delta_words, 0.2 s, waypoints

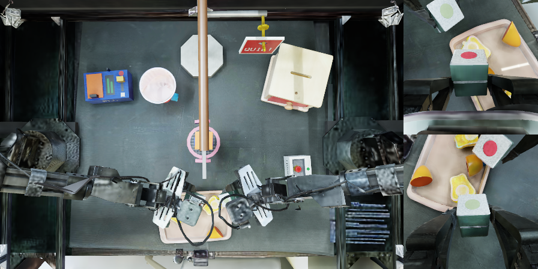R 76 763 -147, -61 76 -25, -39 -1 92, 37. L -31 775 -150, 56 80 -22, -35 -1 -94, 37. Camera 861, 0 100 4, 100 0 0

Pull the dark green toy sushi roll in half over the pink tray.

R left 1 down 5 near 1 tipright 1 close 37 L left 1 down 2 near 29 tipaway 4 cw 8 tipleft 8 close 36
